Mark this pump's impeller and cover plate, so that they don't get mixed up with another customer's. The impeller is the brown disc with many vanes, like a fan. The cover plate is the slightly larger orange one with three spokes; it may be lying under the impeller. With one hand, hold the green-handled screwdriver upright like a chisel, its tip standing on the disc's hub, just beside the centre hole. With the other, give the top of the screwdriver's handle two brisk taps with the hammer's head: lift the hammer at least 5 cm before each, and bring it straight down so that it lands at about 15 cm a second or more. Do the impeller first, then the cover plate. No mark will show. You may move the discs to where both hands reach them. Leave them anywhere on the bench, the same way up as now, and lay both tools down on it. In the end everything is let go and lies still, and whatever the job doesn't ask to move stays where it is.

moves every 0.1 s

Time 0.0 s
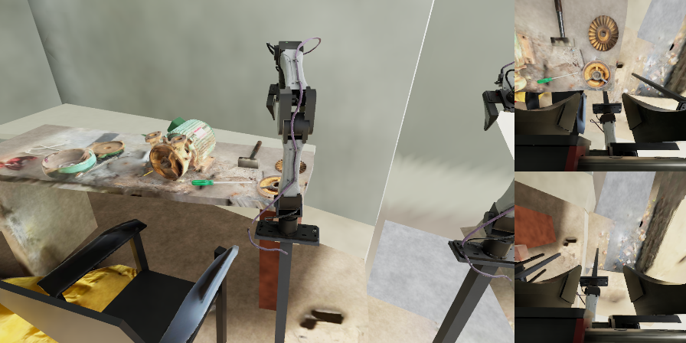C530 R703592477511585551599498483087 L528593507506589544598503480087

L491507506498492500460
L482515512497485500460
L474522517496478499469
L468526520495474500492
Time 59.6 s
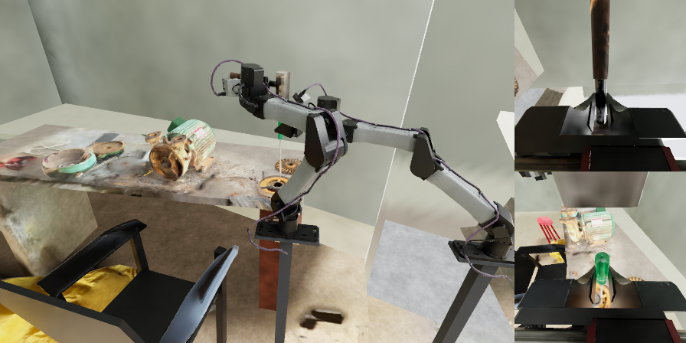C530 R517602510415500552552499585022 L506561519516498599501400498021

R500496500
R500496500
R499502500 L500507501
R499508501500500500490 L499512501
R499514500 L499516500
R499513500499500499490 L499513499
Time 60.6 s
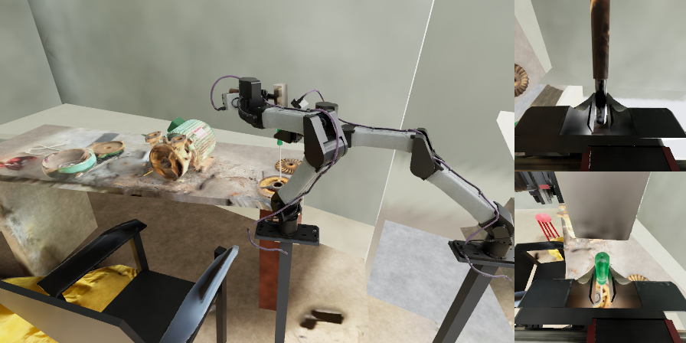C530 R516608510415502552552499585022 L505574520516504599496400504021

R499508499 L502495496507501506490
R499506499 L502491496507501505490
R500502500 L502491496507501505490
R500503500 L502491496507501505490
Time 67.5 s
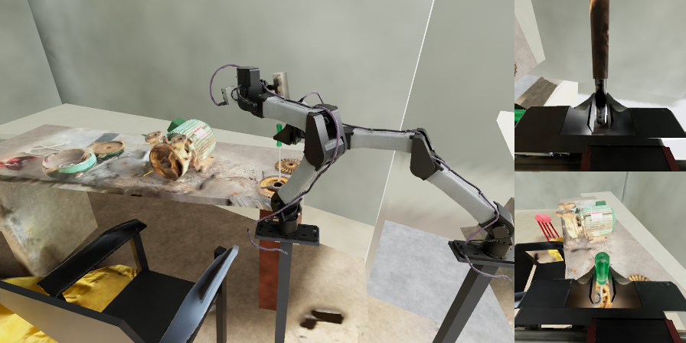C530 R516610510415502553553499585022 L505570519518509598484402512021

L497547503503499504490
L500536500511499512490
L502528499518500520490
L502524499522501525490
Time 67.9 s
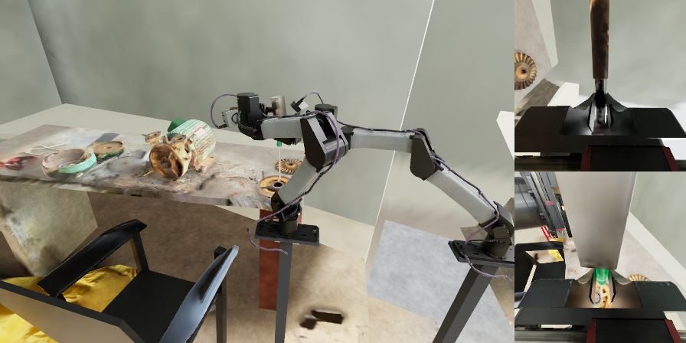C530 R516610510415502553553499585022 L504587520515506599487401508021

L502522500524501528490
L502533501522501530490
L499527504506500515490
L497519507489499501490
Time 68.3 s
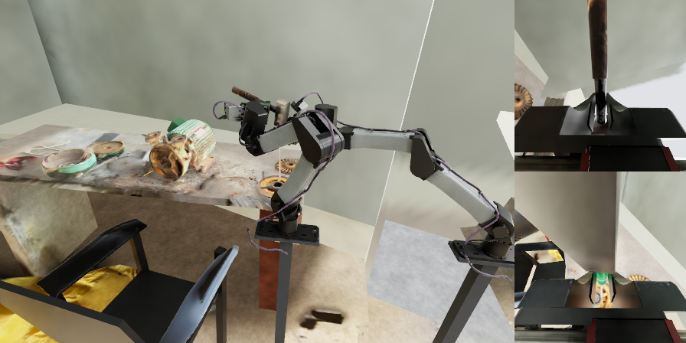C530 R516610510415502553553499585022 L507581516519480596509403478021

L492514511475498487490
L491500511470498481490
L492484509472498478490
L494471506476498478490
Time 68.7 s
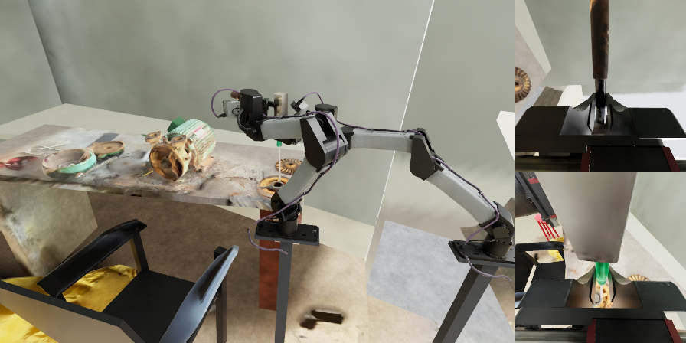C530 R516610510415502553553499585022 L506577519518498598497400499021

R500485500502500504490 L496466503483498484490
R499469501504500508490 L497466502487498487490
R500454500507500512490 L497467503490498491490
R501441500509500515490 L496466504491498492490
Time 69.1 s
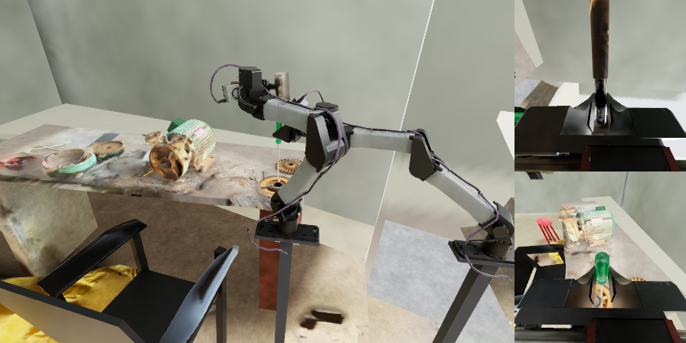C530 R515605510415497553553499585022 L506563518518503598490401505021

R502451499507500513490 L495480506492498493490
R503461499505500510490 L494495506492498493490
R502475499503500506490 L494509507492499493490
R503481499502500504490 L494512508492499493490
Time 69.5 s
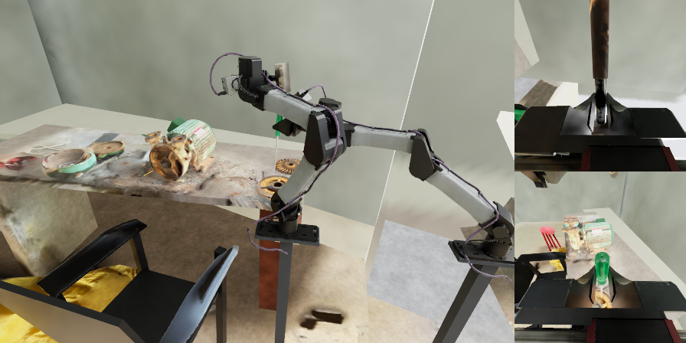C530 R515598510415489552553499585022 L506558518518505598489401507021

R503482499502500504490 L494508507494499495490
R502484499501500503490 L495505506495499496490
R502484499501500503490 L496504506495499496490
R503485499501500503490 L496504506496499496490
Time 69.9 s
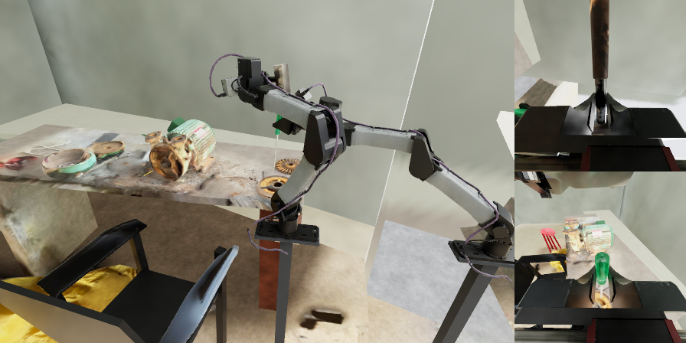C530 R515597510416487552553499585022 L506559518517506598487401508021

R502489499 L496503506496499497490
R502491499 L496502506496499497490
R502491499 L497502506496500497490
R502491499 L497502505497500497490
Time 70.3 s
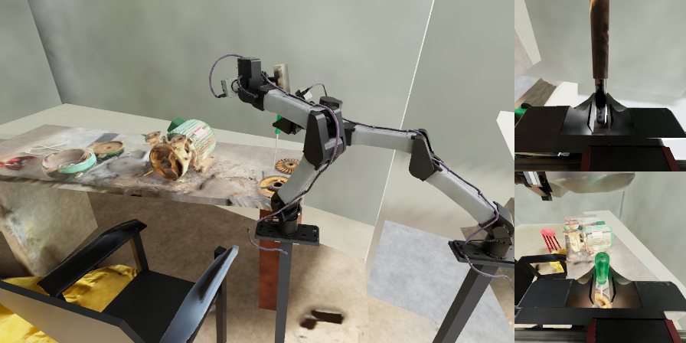C530 R515596510416487552553499585022 L506559518517507598486401509021

R502491499 L497501505497500497490
R502491499 L497501505497500498490
R502491499 L497501505497500498490
R502491499 L497501505497500498490
R502491499 L497501505497500498490
R502492499 L497501505497500498490
R502492499 L498500505498500498490
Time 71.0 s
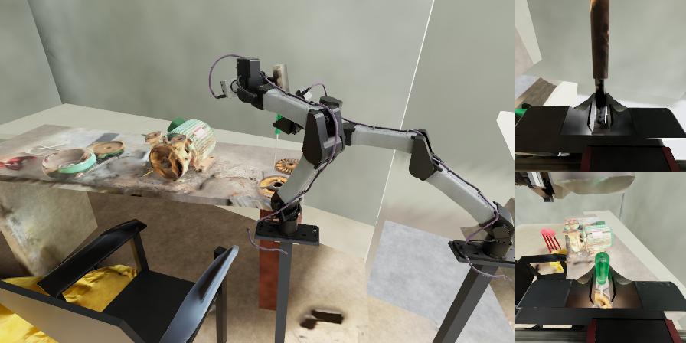C530 R515596510416487552553499585022 L505560519517508598485402511021

R502492499 L499499503
R502492499 L501498501
R502492499 L501497500
R502492499 L502497500
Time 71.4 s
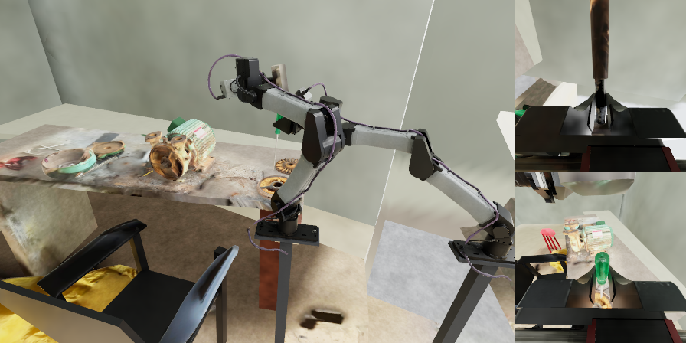C530 R515596510416487552553499585022 L504561520515509598484402511021

R502493499 L502497500
R502493499 L502497500
R502493499 L498498513501501507490
R502493499 L494498527501501515490
R502492499 L491504536500502521490
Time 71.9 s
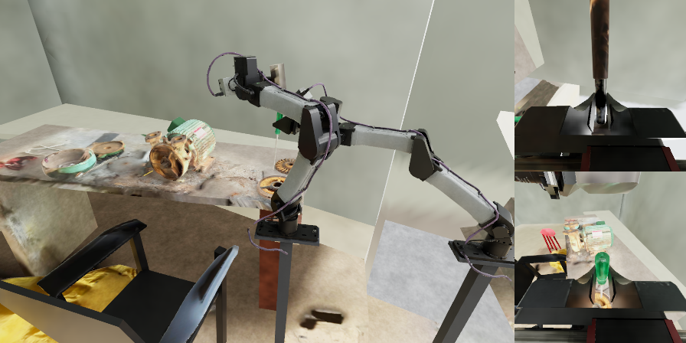C530 R515596510416487552553499585022 L502560525516510598490401512021

R502492499 L491510538499502524490
R502492499 L492519533497501524490
R502492499 L492523529496501524490
R502492499 L495527525494503524490
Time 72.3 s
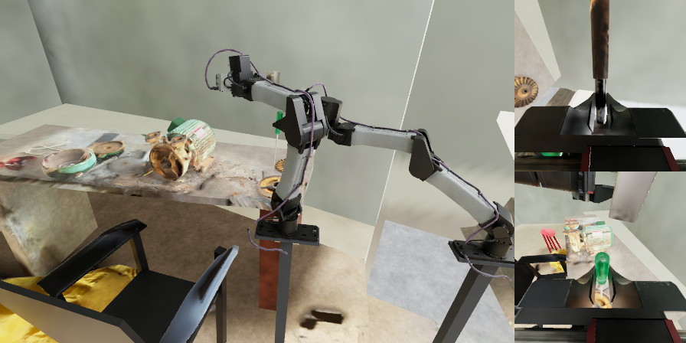C530 R515596510416487552553499585022 L498568536513519597509402518021

R502492499 L496529524493504524490
R506492501 L497532522492505524490
R509492504500501501490 L499533521491507524490
R512491506500502500490 L501534519490508524490
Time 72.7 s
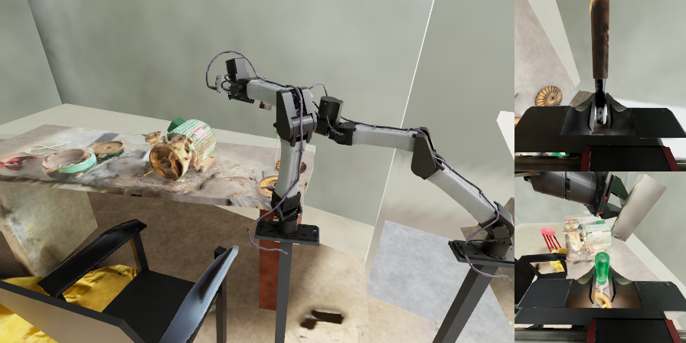C530 R516596510416488552553499585022 L495580544510533594528409529021

R514490509 L502534518490510524490
R515493511500503500490 L503535515490512524490
R516495513499503500490 L504536514490513524490
R517496516499504500490 L505537512490515523490
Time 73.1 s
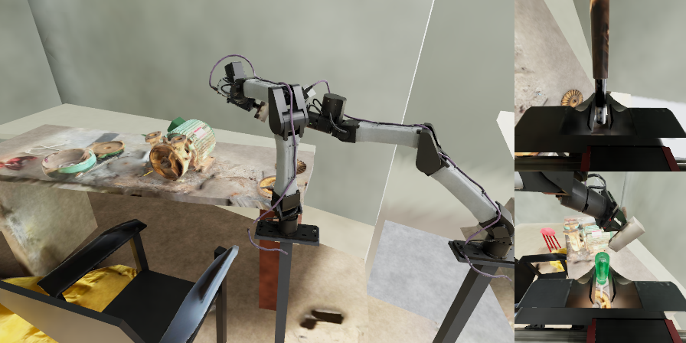C530 R518594510416489553553499585022 L493593550507548588548421539021

R518497517499504500490 L507537511490516523490
R517497516499504500490 L508537509489518522490
R517496515499503500490 L509537508489519522490
R517496515499503500490 L510537506489521521490
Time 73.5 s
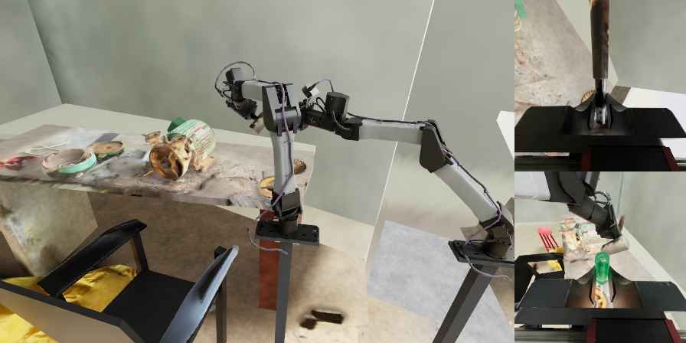C530 R522594512417490555555499583022 L492607555506561579567439542021

R517496515499503500490 L510537504489522520490
R517496515499504500490 L511537501488523519490
R517496515499504499490 L511537499487523519490
R517497514499503499490 L512537497487524518490
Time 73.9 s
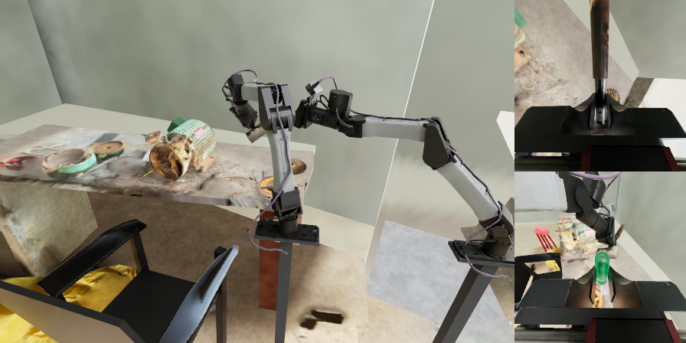C530 R526592515418491557557499582022 L492619557505571570583458536021

R518498514498503499490 L513538495486525517490
R518500515498504498490 L513538493486526515490
R518501515498504498490 L513539490485526515490
R517503514498504498490 L514538488484526514490
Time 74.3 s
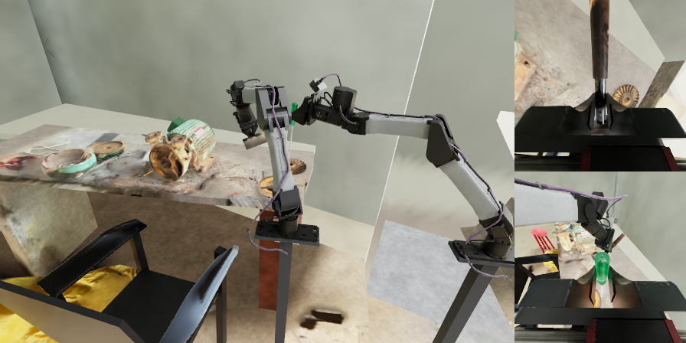C530 R530590517419491559559499581022 L493631559505579560594477523021

R517505514497503497490 L514538485484527513490
R518505515497503497490 L515537484483528512490
R518505515497504497490 L514537481483528511490
R519506515497504497490 L514538480483526510490
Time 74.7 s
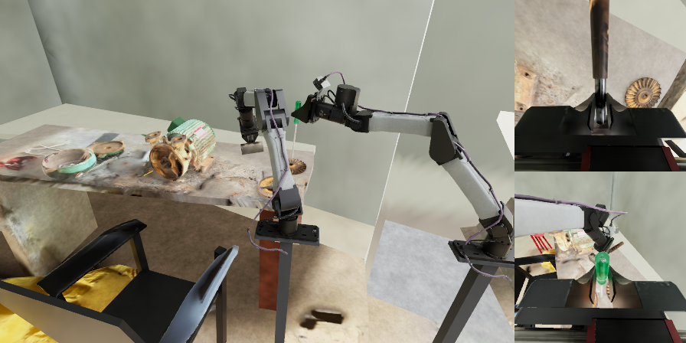C530 R534589520421491561561499579022 L494641559505586551599491506021

R518506514496503496490 L513540479483524508490
R517507513496503496490 L513544481485519506490
R518508514496503496490 L512546483487516503490
R518510513496503495490 L511547484489512501490
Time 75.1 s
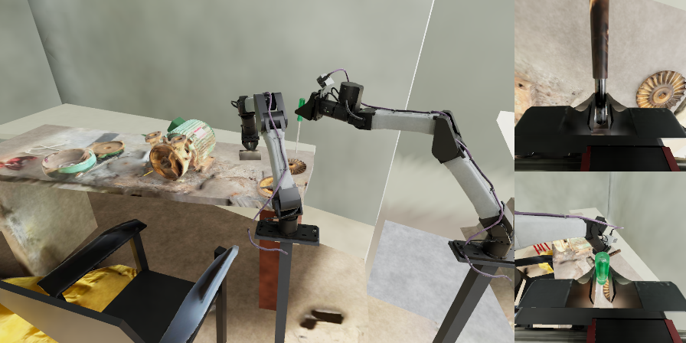C530 R538588522422491562563499578022 L495652559504590544600498493021

R517511512495503495490 L510547485491510500490
R514512511495503495490 L511544483491508499490
R510513508496502495490 L512540480490508499490
R508515507496502496490 L513536479490507498490
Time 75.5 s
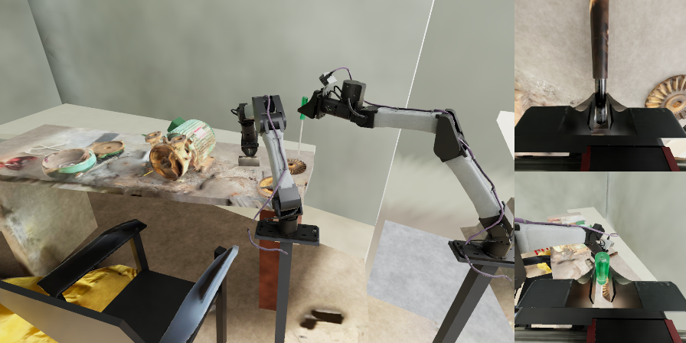C530 R540587524423492564564499577022 L494660561504590544600500492021

R507515506496501496490 L513533479491507498490
R507514506496501496490 L514532478491507498490
R507510506496501497490 L514531477490507498490
R507510506497501497490 L515529475489507498490
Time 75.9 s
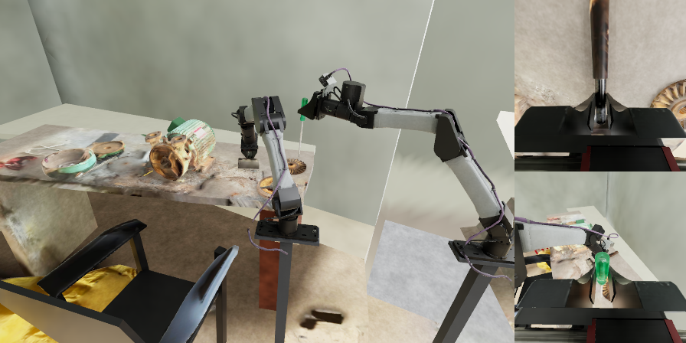C530 R540588524423493564564499577022 L493663562503588547600501492021

R507510506497501497490 L515531473488507497490
R507510506497501497490 L516533471487507497490
R506509507497501497490 L516535470487507497490
R506509507497501497490 L517536469486507497490
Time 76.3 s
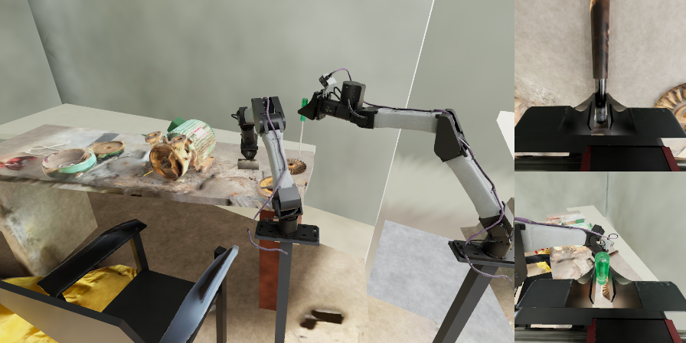C530 R540589524423493564564499577022 L493664564502588548600502492021

R506509506497501497490 L517535468486507497490
R504508504497501497490 L517534467485507496490
R503507503497501497490 L517534467485507496490
R503507503497501498490 L518534467485507496490
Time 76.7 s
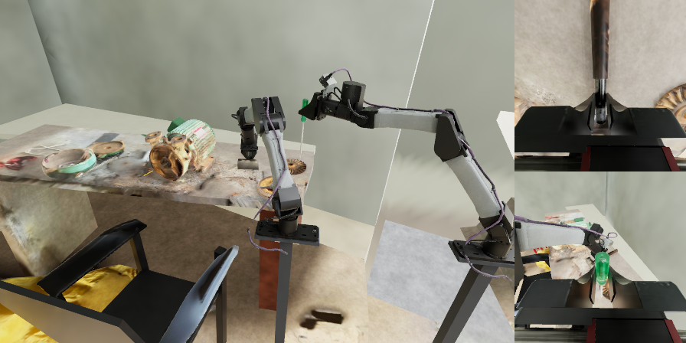C530 R541589525424495564564499577022 L493664564502587548600502492021

R503506503498501498490 L518534467485507496490
R503505503 L518534467485507496490
R503505503 L517534467485507496490
R503505503 L518534467485507496490
R503505503 L517534467485507496490
R503505503 L517534467485507496490
R503504502 L517534467485507496490
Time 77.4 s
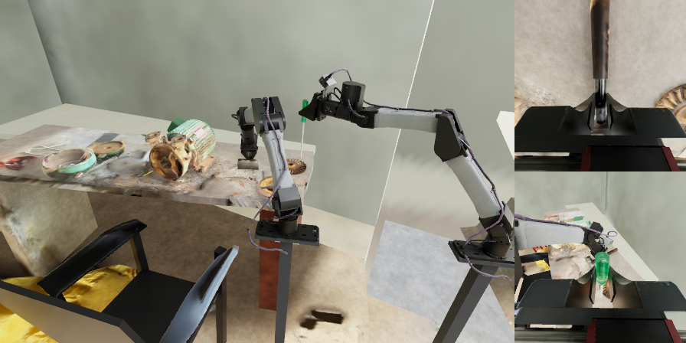C530 R541590525424496564565499576022 L493664564502587548600502492021

R502502502 L517534467486507496490
L517534467485507496490
L517533468485506496490
L516533467485506496490
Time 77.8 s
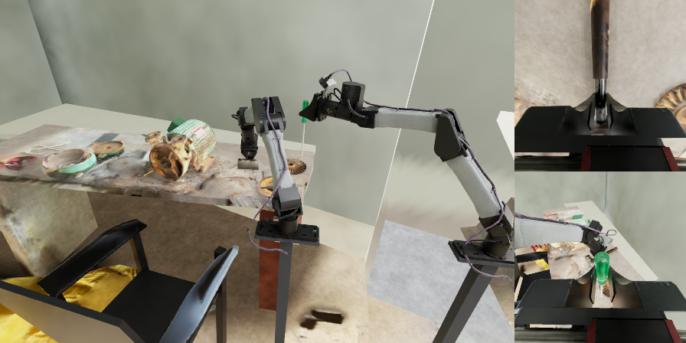C530 R542591525424497565565499576022 L493664564503587549600502491021

L516533467485506496490
L516533467485506496490
L516533467485506496525
L516533467485506496525
R500498500 L515532468485504496521
L510531467484501497500
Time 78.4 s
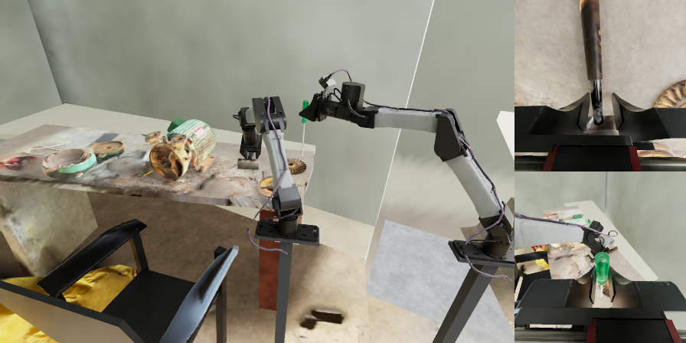C530 R542591525424497565565499576022 L495664564505587549599503485045

L509531467484500496500
L508531467484500496500
R500498500 L508531467484499496500
L507517469486498496500
L505503470488498497500
L504490472489497497500
L502477474491496498500
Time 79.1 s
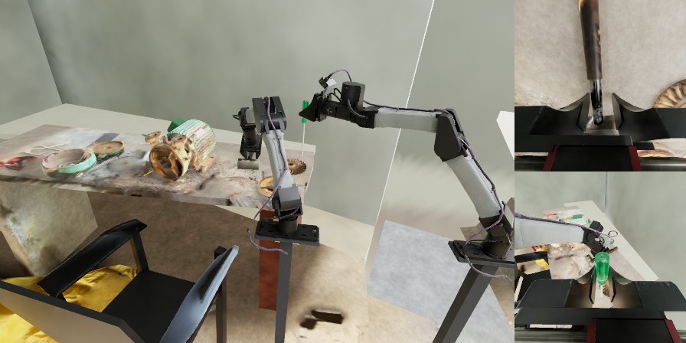C530 R542591525424497565565499576022 L495664563505587549599503485045

L501464476494495498500
L499452482498495499500
L500447487503494498500
L502449488506493496500
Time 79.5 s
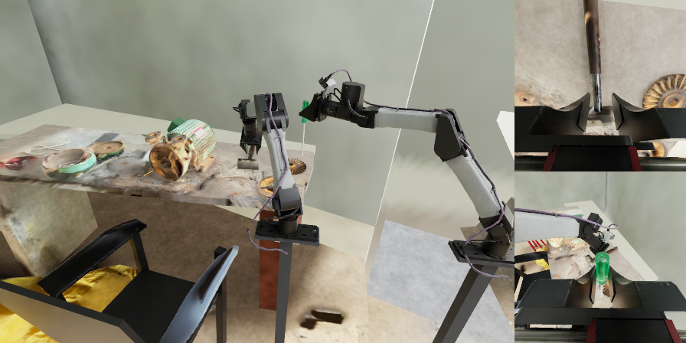C530 R542591525424497565565500576022 L495652563504585553599504486045

L506458486510493493500
L510466486513494490500
L515471485516496488500
L514469489519497487500
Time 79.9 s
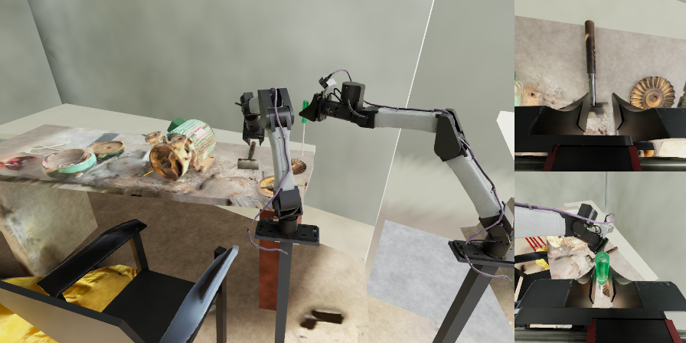C530 R542591525424497565565500576022 L500642561507575566599501489045

L514465488522498487500
L514460488524499488500
L516458484524501488500
L518458481525502488500
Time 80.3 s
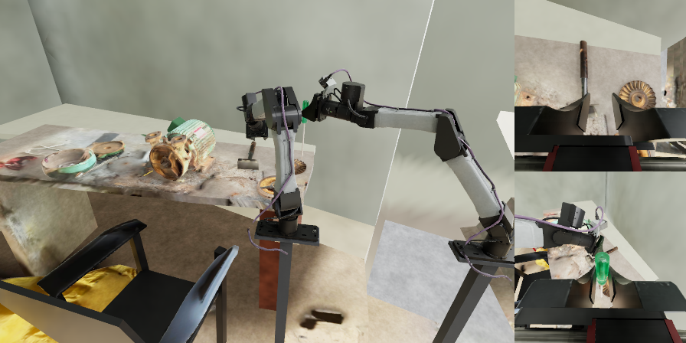C530 R542591525424497565565500576022 L505632557514556582599495487045

L519460477524504489500
L519463473523505490500
L520466471522506491500
L521468469521506492500
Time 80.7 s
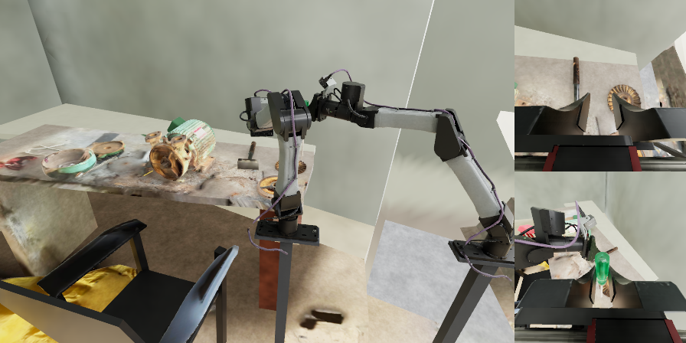C530 R542591525424497565565500576022 L511622549522534591598492479045

L522472467519507493500
L522475465518507493500
L521478463517508494500
L520482462516508495500
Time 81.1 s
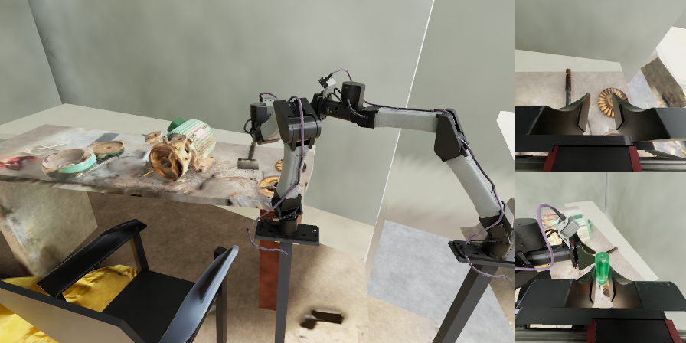C530 R542591525424497565565500576022 L519616538531514594595494470045

L522486462514508496500
L523489462512509496500
L526493465508511496500
L528495467506513496500
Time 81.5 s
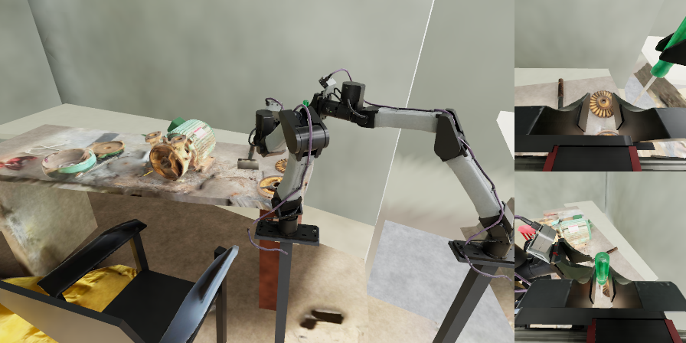C530 R542591525424497565565500576022 L527611527541500591591500459045

L530499472502514496500
L530503476499514496500
L527506481496513496500
L520509486494510496500
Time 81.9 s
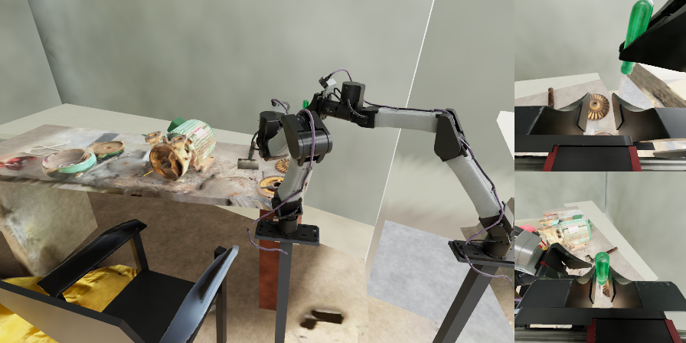C530 R542591525424497565565500576022 L534609521553495585585503447045

L516511487493508496500
L514512488493507496500
L515512488493506496500
L513511489492506496500
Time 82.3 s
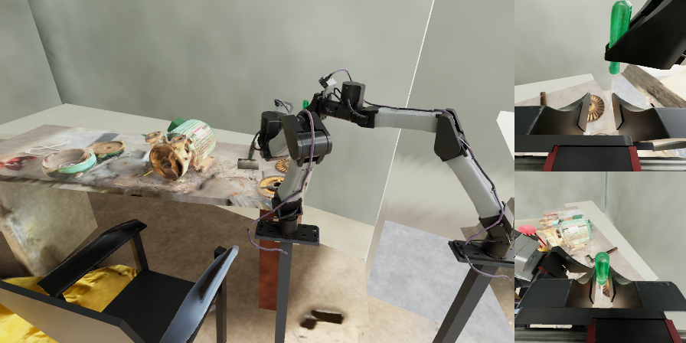C530 R542591525424497565565500576022 L539609518559494581581504441045

L512511490492505496500
L510511491492504496500
L511512491491504496500
L510513492491504496500
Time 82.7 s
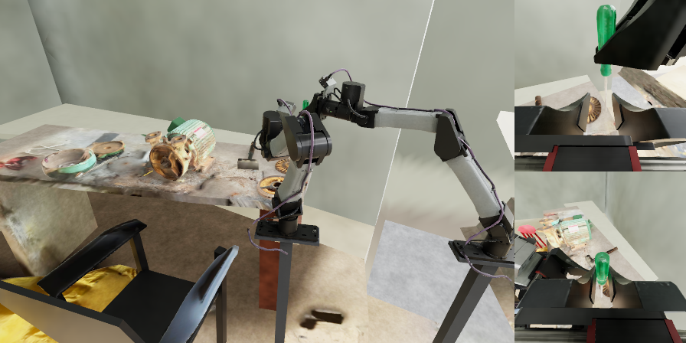C530 R542591525424497565565500576022 L542608517563494577578505437045

L507513493491502495500
L504515494490501495500
L502514495491500495500
L501514496491500496500
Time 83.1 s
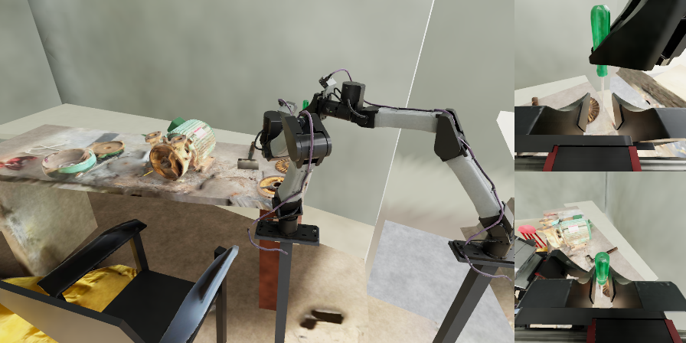C530 R542591525424497565565500576022 L543608516565494576576505436045

L501513496491500496500
L501513496491500496500
L500513497491499496500
L500513497491499496500
L500513497491499496500
L500513497491499496500
L500513497491499496500
L500513497491499496500
L501513497491499496500
L501513497491499496500
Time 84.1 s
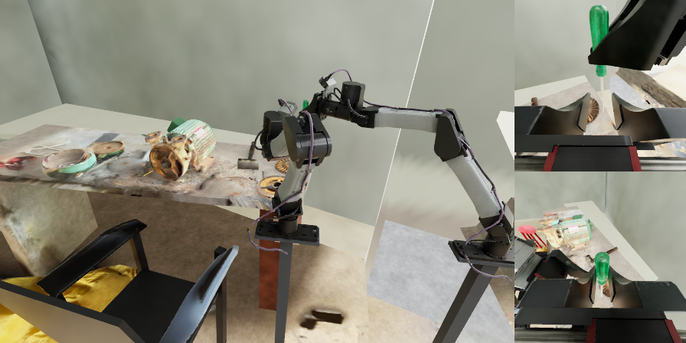C530 R542591525424497565565500576022 L543608516565494576576505435045

L501514497491500496500
L500514497491499496500
L500514497491499496500
L500514497491499496500
L500514497491499496500
L500514497491499496500
L500512498492499496500
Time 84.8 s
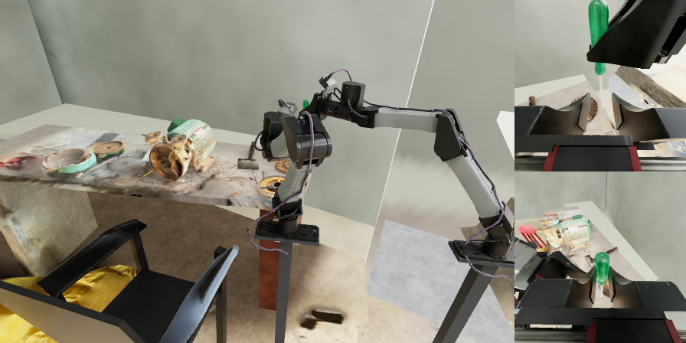C530 R542591525424497565565500576022 L543609515565495576576503435045

L499510499493499497500
L499510499493499497500
L499510499494499497500
L499510499494499497500
L505508505495499498500
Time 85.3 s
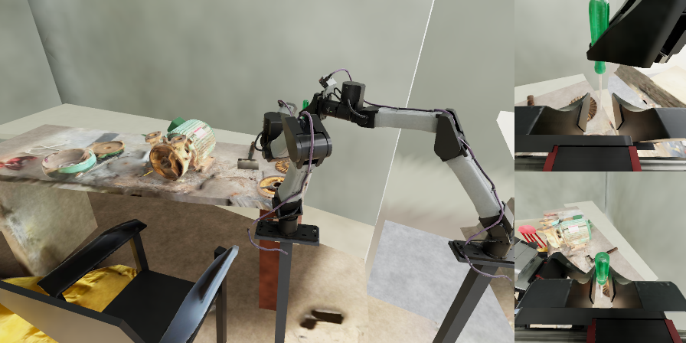C530 R542591525424497565565500576022 L544609515565495576576502435045

L510506512496499499500
L513504518497499499500
L510501524498497499500
L505495525500495500500
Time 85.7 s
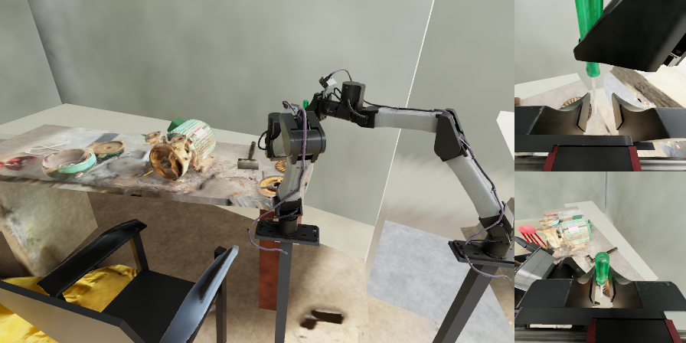C530 R542591525424497565565500576022 L550612517568497573573497432045

L503492523502494501500
L500492519502494501500
L498495516501495501500
L496496513501495501460
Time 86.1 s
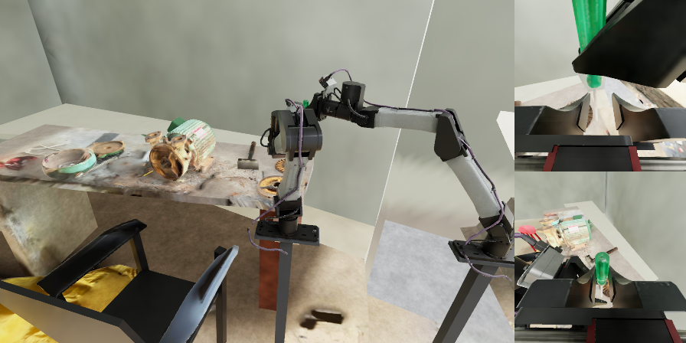C530 R542591525424497565565500576022 L551611520567497574574499433036

L495496511501496500460
L496496509501497500474
L500497505500500500495
L500497505500500500495
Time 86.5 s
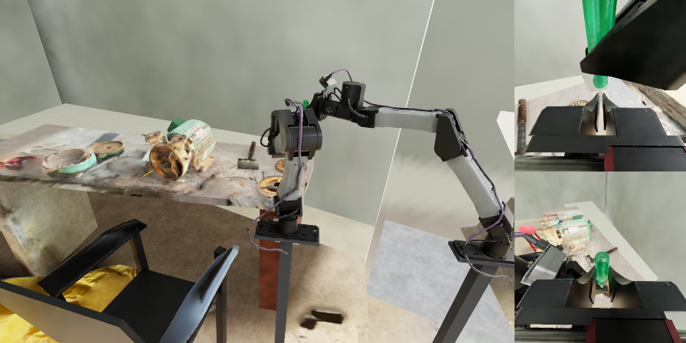C530 R542591525424497565565500576022 L550611522564496577577499436006

L500497505500500500495
R499501500500500500539 L500497505
R499501500500500500539 L500497505
R499501500500500500533 L500497505
R499506500 L499495504
